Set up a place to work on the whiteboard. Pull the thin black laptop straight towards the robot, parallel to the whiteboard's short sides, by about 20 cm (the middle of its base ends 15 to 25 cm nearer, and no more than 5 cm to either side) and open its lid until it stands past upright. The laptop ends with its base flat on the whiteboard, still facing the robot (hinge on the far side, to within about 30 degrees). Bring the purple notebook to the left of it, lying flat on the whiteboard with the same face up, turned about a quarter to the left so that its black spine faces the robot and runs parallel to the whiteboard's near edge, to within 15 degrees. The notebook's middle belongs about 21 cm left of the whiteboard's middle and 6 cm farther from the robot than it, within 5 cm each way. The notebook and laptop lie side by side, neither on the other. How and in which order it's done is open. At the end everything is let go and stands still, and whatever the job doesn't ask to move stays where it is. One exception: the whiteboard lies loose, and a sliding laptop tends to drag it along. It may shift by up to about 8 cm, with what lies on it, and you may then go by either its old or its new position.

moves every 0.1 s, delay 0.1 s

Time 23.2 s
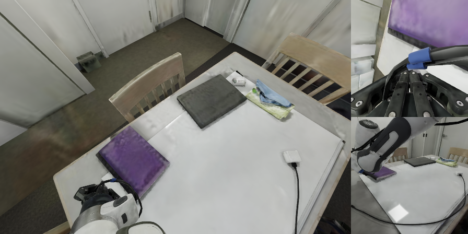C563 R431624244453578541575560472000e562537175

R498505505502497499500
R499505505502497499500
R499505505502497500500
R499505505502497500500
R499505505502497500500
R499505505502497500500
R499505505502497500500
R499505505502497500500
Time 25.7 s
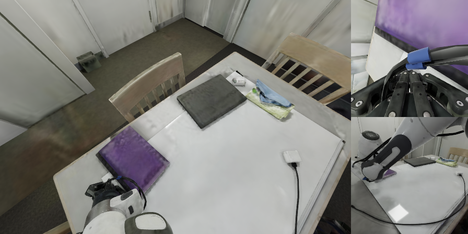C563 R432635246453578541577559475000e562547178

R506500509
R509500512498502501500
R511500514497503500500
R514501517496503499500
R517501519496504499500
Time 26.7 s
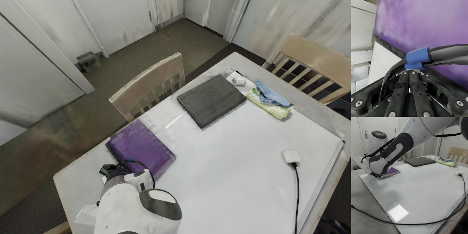C563 R441635262457580542575557467000e565547185

R528501523493505495500
R528501522493505495500
R529501521493505495500
R528501520492505496500
R529501519492505496500
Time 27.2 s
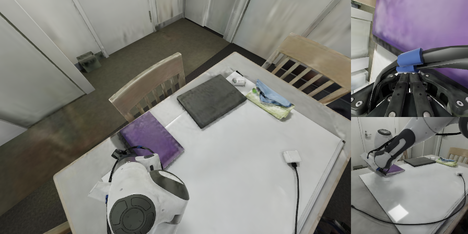C563 R449635274463583541575553461000e567545190

R528500519492505496500
R529500519492505496500
R527500516492504496500
R524499514493504497500
R522499511493504497500
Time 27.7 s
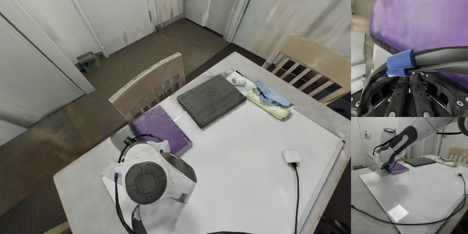C563 R458636284468586540575548455000e569544195

R520499510493503497500
R516497505493503498500
R511496502494502498500
R505484496495501499500
R501473491495501499500
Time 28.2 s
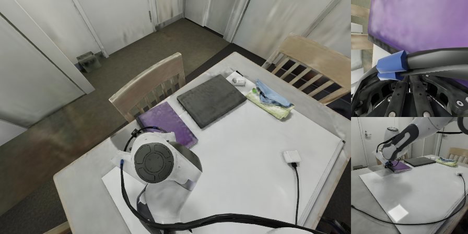C563 R463635289471588538574546451000e571542198

R508470501496502502500
R519471510498503504500
R526478515498504505500
R532488520499505506500
R534495522500505508500
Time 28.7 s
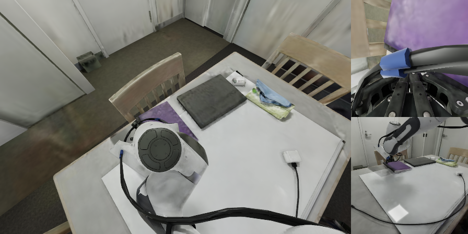C563 R467626297469586541570550449000e572537200

R535499522501505509500
R528500514500503507500
R528499514500504507500
R527497516500504508500
R530496520501505509500
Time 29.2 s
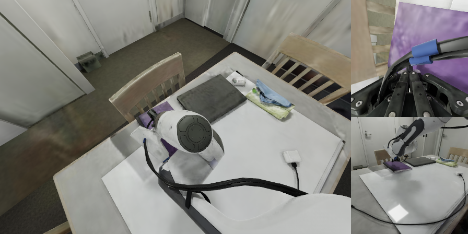C563 R477627309463581546563558448000e576534204

R525497515500504507500
R527497517501504507500
R526497518501504508500
R527497521502504509500
R524498516501504507500
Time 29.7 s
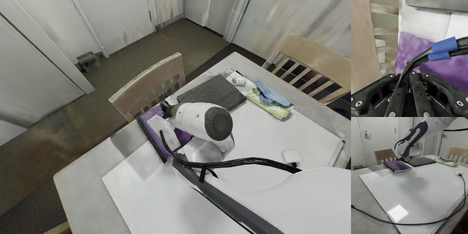C563 R487626320459575551554565447000e580534210

R522499515501504507500
R517500511501503506500
R513501509501503506500
R512503507501502505500
R509503505501502505500
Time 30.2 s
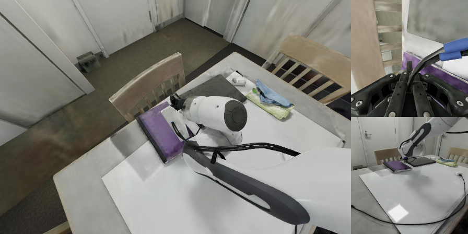C563 R494626328456572554548570447000e585535215

R507502503501502504500
R505502502501502504500
R504501501501501503500
R503501501501501503500
R504501502501501503500
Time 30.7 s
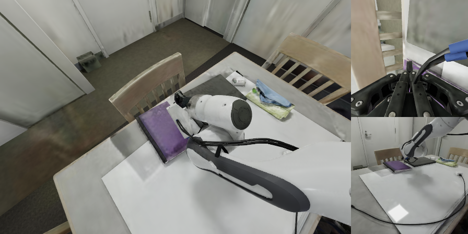C563 R497626331455570556545572447000e587536217

R502502501501501503500
R500502499
R498502497
R496501496
R496501496
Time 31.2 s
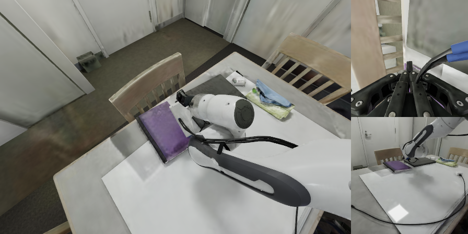C563 R499626332455569557544573447000e588536218

R497501496
R498501497
R499500498
R499500498
R499500498
R499500498
R499500498
R499501498
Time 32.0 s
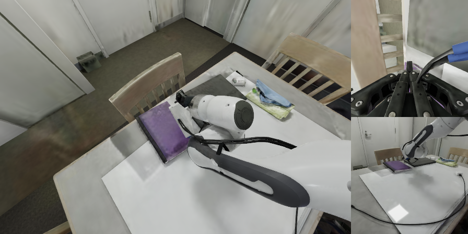C563 R498626332454568557543573447000e588536218

R499501498
R499501498
hold
hold
R506509493500502497500
R512517488500503494500
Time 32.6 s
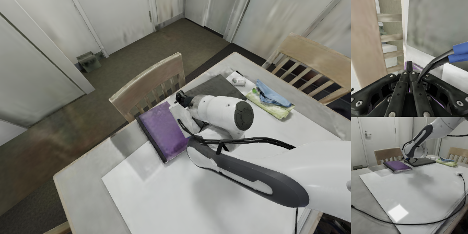C563 R498627332454568557543573447000e587537217

R512522488501502494500
R508523490501502496500
R506519495
R506516499
R502510499
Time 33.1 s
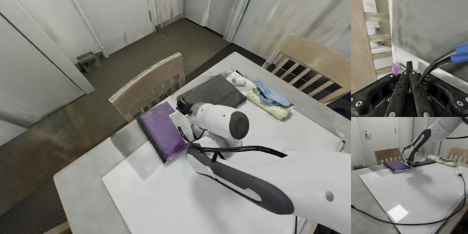C563 R501635328458570558547571448000e585539215

R496505498
R488501497499502502500
R481500495497501504500
R477500495496500505500
R474502495494499506500
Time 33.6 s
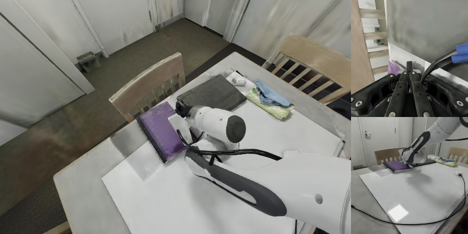C563 R497636327456569557546572448000e584542215

R473503495492499507500
R472502495491498507500
R472502493491497507500
R472502492492496507500
R472502490492496506500
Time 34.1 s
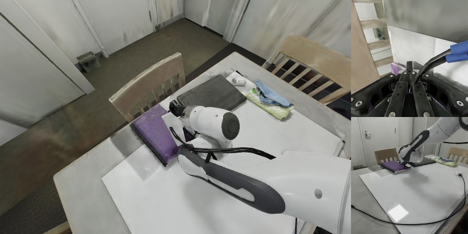C563 R488636324448569551538571441000e586546216

R472502488492496506500
R472502486492495505500
R471502484492495505500
R472502483491495505500
R473502482491495505500
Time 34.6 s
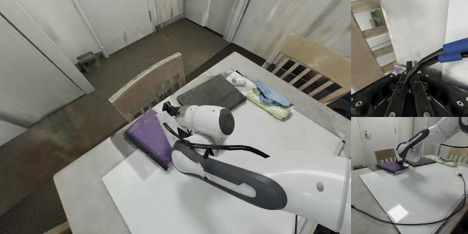C563 R479635320441568543534569436000e586551216

R474503480491495505500
R475503479491495504500
R475503477491495504500
R475503476491494504500
R476503474491494503500
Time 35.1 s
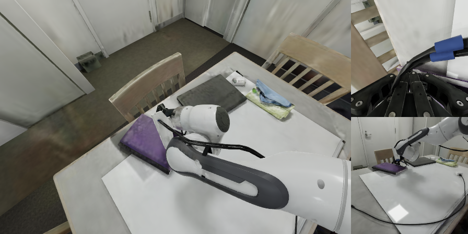C563 R471635314434567534531565430000e586554216

R477504473491494503500
R478504471490495502500
R478504470490495502500
R478503469489495502500
R478503468488495501500
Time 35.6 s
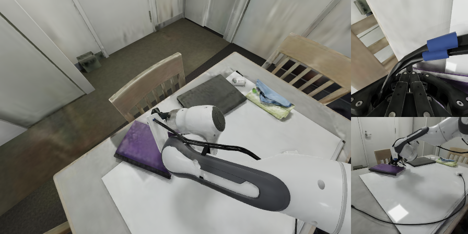C563 R465635307430567525530560426000e585556215

R478503466488495501500
R478504465488495500500
R478504463488496499500
R479505462488496498500
R479506460487497498500
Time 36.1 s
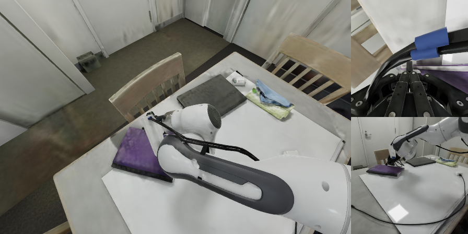C563 R459634300427567516532553422000e584556213

R480506458487497497500
R481507457486496496500
R482507455486496495500
R484507455487497494500
R486508454488497492500
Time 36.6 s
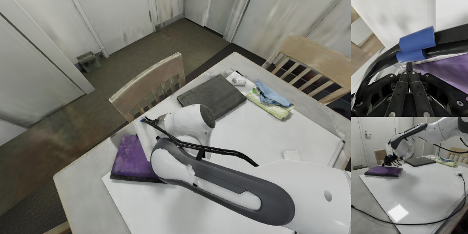C563 R453633291427568507534545417000e582555211

R488508453489498491500
R489509452490498489500
R492510452491498487500
R495511455491498487500
R499511460492499487500
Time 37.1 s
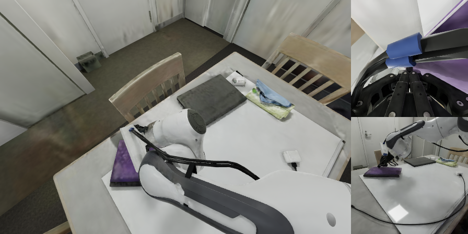C563 R447632279430572501537537415000e579553209

R504511470494499488500
R507511473495500489500
R508511475495500489500
R508512475495500489500e494480495
R508512475495500489500
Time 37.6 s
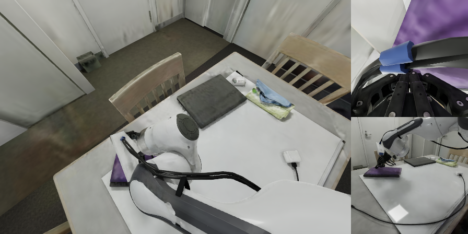C563 R446632274434575500539534414000e577551207

R507512474495500489500
R507512473494499489500
R508512475494500489500
R509512478495500490500
R510512481495500491500
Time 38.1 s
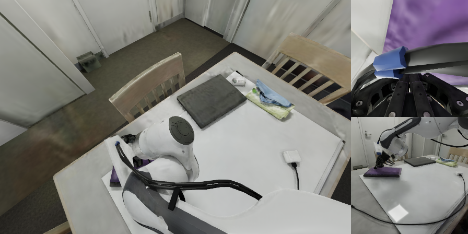C563 R445632271437577499540532414000e576549205

R510512483495500492500
R510512484495500492500
R510512484495500492500
R510512484496500492500
R510512484496500492500
R510512484496500492500
R510512484496500492500
R510512484496500493500
R510512485496500493500
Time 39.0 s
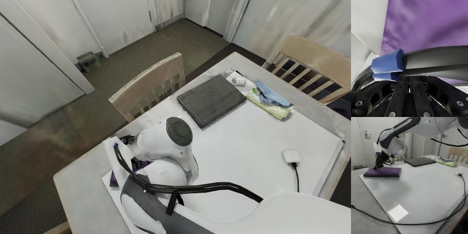C563 R445632270438579499541530414000e576548205

R509512488496500494500
R509512490497500495500
R508512492497500496500
R508512492497500496500
R508512493497500496500
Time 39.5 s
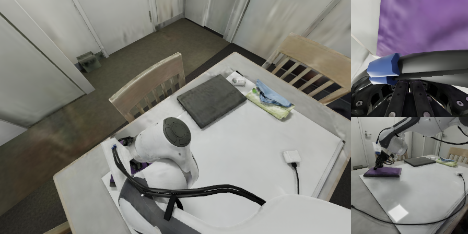C563 R445632268440580497541528413000e575546205

R508512493497500496500
R508512493497500496500
R507512493498500496500
R507512493498500497500
R507511493498500497500
R507511494498500497500
R507511494498500497500
R506511494498500497500
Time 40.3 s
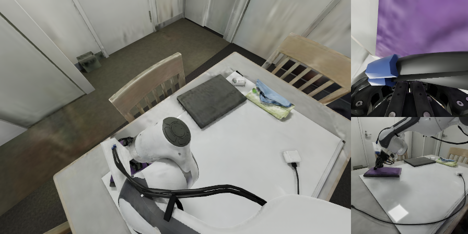C563 R446632268440580497541528413000e575546205

R506511494498500497500
R506511495498499497500
R506511495498499497500
R506511495499499497500
R506511495
R506511495
R506511495
R504495499
R503479503
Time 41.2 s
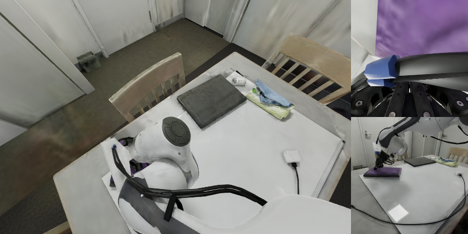C563 R446632268441580497541527413000e576545205

R508477514495505500500
R512476526491512503500
R519482536488516505500
R524488541486518507500
R524491539485518508500
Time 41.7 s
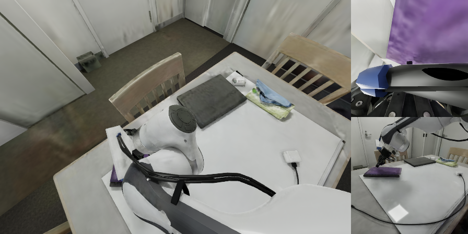C563 R451628276439579496530519406000e578543208

R519491534487516508500
R514490528489514507500
R505490518493510505500
R502491514494508505500
R501491513495508505500
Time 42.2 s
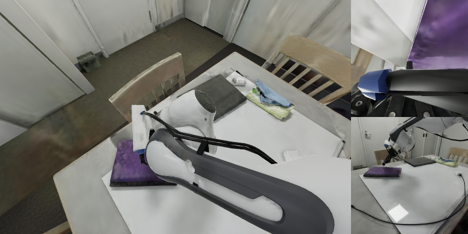C563 R458628286435576496515508401000e583543213

R501492514495507505500
R502492515495507505500
R502493515496507505500
R502494514496506505500
R501494514496506505500
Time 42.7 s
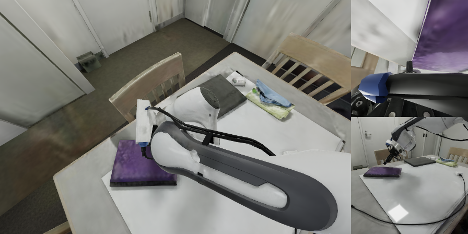C563 R460628289433574497508503400000e584543214

R501494514497506505500
R500494512497505504500
R498494510498504504500
R497494508499503504500
R496494507499503504500
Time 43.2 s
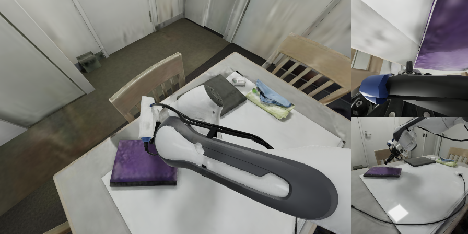C563 R462628291432574497505500400000e585543215

R496493507500502504500
R496493508500502504500
R496493508500502504500
R496494508500502504500
R496494508500502503500
R497494508500502503500
R497494508500502503500
R496494508500502503500
R496494508500502503500
R496494508500502503500
R496494508500502503500
R497494508500502503500
R497494508500502503500
R497496507500502503500
R497497505
R497498504
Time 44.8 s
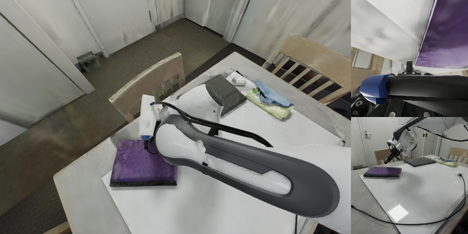C563 R461627292431572497504500400000e585544215

R497497504
R497506504
R496515504501502502500
R496519504501503501500
R495520504501502501500
R494516504502502502500
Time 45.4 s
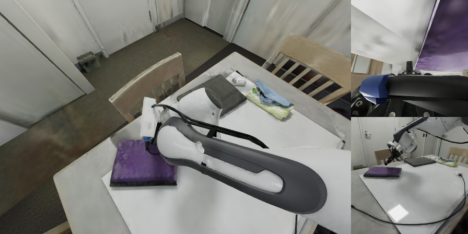C563 R462632291431572496503498400000e585547215

R494512504502502502500
R495506500502501501500
R495501496502501501500
R494496491503500500500
R494495486503499499500
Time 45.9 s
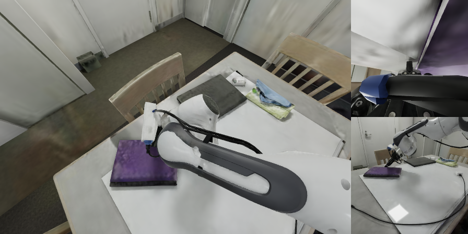C563 R461636290431572496503498400000e584550214

R495495480503497497500
R495495473503494495500
R496495468503493493500
R498496466504492492500
R501497464504491490500
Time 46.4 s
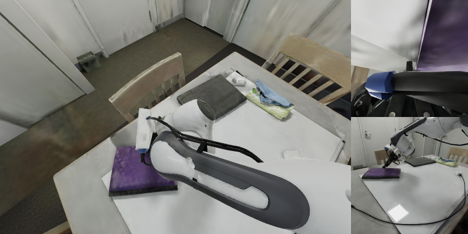C563 R457635281433574493508498400000e582546212

R504499462504490489500
R507500461504491489500
R508499461503491488500
R511500461503491488500
R512500460503492487500
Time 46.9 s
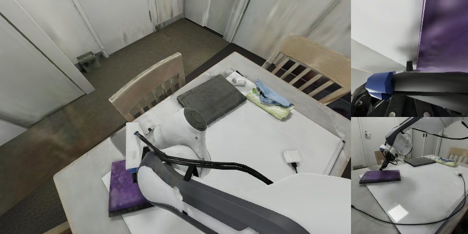C563 R455635268441580489518500402000e579538209

R513500460503492487500
R514500459503492487500
R515500459503491487500
R516500460504491487500
R517500461504492486500
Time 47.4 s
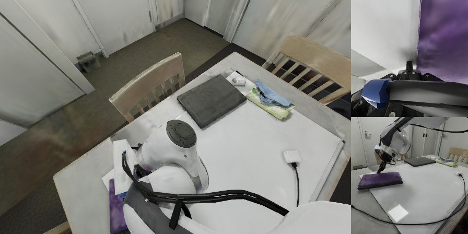C563 R456635255451586486528500404000e576531204

R518500461504492486500
R518500463504492487500
R518500467505493488500
R518499474504494490500
R517498480504495491500
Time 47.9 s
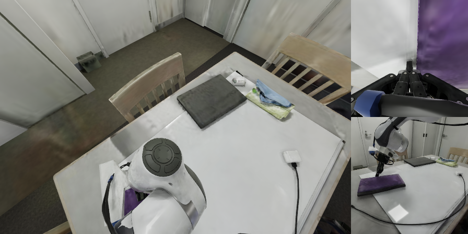C563 R458636243462592486536500407000e574525199

R514487489503497493500
R512476497502498495500
R505471487502498495517
R498469476502499495517
R496474472503499495515
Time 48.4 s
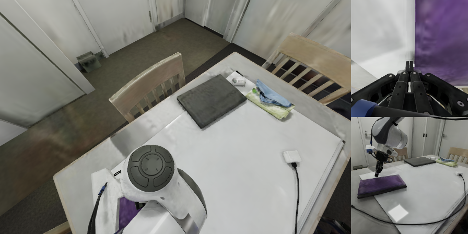C563 R458630239466593485538499407012e573520195

R492484465504499495529
R492493462504499494524
R491499460504499494520
R494500470504499495512
R492500471504499496527
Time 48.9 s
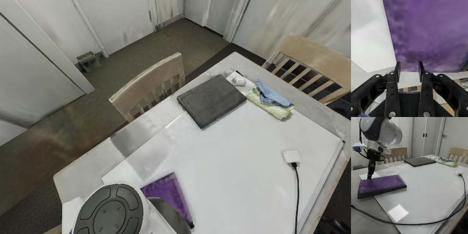C563 R452627223471595486538498408041e570518188

R490501470504500496524
R488501468504500496524
R489501473504500496517
R488501476504499497532
R488501482504499497524
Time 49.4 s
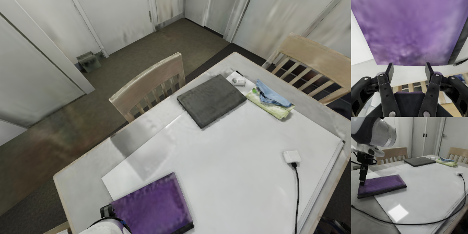C563 R448628209474596487538498408065e568518182

R488502486504499498523
R488502489504500498514
R489502492504500499506
R490502494503499499500
R491501496503499499500
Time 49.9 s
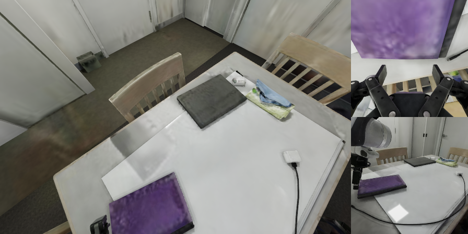C563 R446629203476596488538498407088e566520178

R492501497503499499500
R492501497504499499500
R492501496504499499500
R493501497503500499500
R494500500503500499500
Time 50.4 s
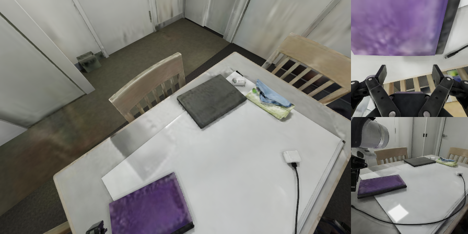C563 R444629200477597488538498408088e565521177

R495500503503499500500
R496500505503499500500
R496500505503499500500
R496500505503499500500
R496499505503499500500
R496499504503499500500
R496499504503499500500
R496500504503499500500
R496500504503499500500
R496500504503499500500
R496500504503499500500
R496499504503499500500
R497500503
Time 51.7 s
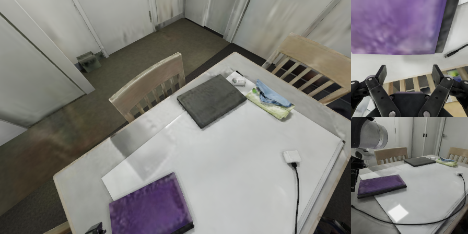C563 R444629200477597489538499408088e565522176

R498500502
R498500501
R498500501
hold
hold
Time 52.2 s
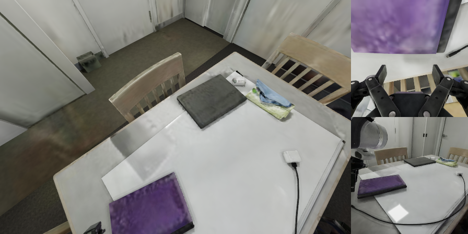C563 R443629200477597490538499408088e564523176

hold
R497508500501499500500
R495516499500498501500
R494523498
R493525498500498502500
R493522499500498503500
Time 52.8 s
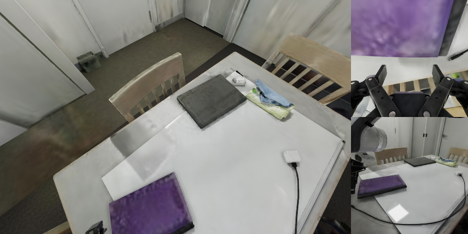C563 R443634200478597490539499408088e564526176

R492517499500498503500
R495511501500498504500
R497507503500498504500
R502503504500498504500
R506501506500498504500
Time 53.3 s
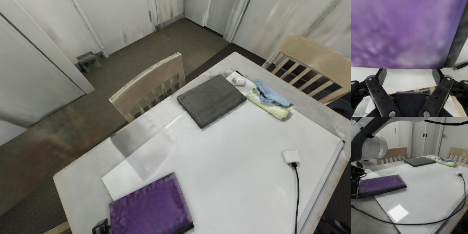C563 R443640200478597490539499408088e563530177

R512498506500496503500
R518495505499495503500
R525492504499493502500
R531492503499492501500
R538492504499491501500
